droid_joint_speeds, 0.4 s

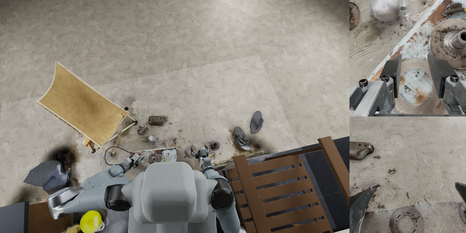R joints -115 71 27 122 13 -15 2, 281 -199 246, 77 15 -62, 16 -99 -3, 101. L joints 88 -22 11 -103 -33 1 -1, 230 235 136, 44 -44 -78, -71 -70 0, 32. Camera 65 -17 1612, 31 -1 -95, -3 -100 0

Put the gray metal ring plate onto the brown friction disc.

[0.00, 0.00, 0.00, 0.00, 0.00, 0.00, 0.00, 0.00, 0.22, -0.12, -0.07, 0.28, -0.25, -0.38, -0.21, 0.68]
